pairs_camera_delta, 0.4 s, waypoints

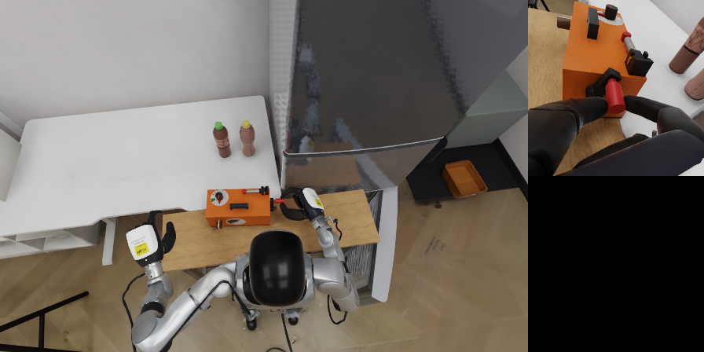R 68 95 1086, -91 -3 42, 12 -98 19, 16, tips -19 105 185, -18 135 192, -18 101 111, -37 101 107, -57 105 101. L -332 142 944, 20 -51 84, -50 -78 -36, 38, tips 10 95 192, 12 149 197, 12 102 112, 31 108 109, 50 113 101. Camera 1120, -1 -46 -89

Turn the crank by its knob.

R: position x=+1 y=-4 z=+42 rotation rx=+0.1 ry=-0.1 rz=+0.5 grip=-16 thumb thumb_x=+0 thumb_y=+0 thumb_z=+0 index index_x=+0 index_y=+0 index_z=+0 middle middle_x=+0 middle_y=+0 middle_z=+0 ring ring_x=+0 ring_y=+0 ring_z=+0 | L: position x=+0 y=+0 z=+0 grip=+4 thumb thumb_x=+0 thumb_y=+0 thumb_z=+0 index index_x=+0 index_y=+0 index_z=+0 middle middle_x=+0 middle_y=+0 middle_z=+0 ring ring_x=+0 ring_y=+0 ring_z=+0
